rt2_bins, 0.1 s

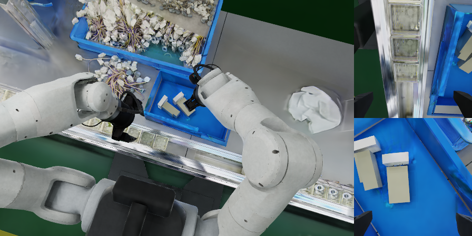R 425 -52 183, 17 19 -97, 80 -59 2, 79. L 246 115 272, 2 -38 -93, 100 2 1, 79. Camera 100 -56 1114, 24 7 -97, 28 -96 1

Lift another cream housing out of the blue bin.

0 127 133 110 126 130 132 1 128 128 128 128 128 128 1
